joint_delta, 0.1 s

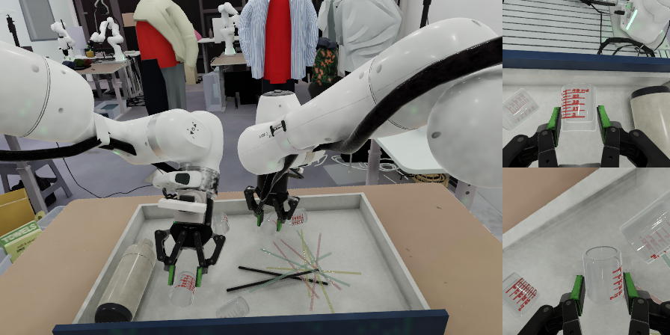R joints 25 32 6 -92 0 127 52, 610 -55 38, 3 9 -100, -37 -93 -10, 44. L joints -14 27 -17 -95 -10 79 147, 370 114 88, -71 11 -69, 2 99 14, 42. Camera -97 -48 556, 89 4 -45, 1 -100 -7

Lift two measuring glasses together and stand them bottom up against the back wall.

R523489476485497505605460 L513501485500503500494460
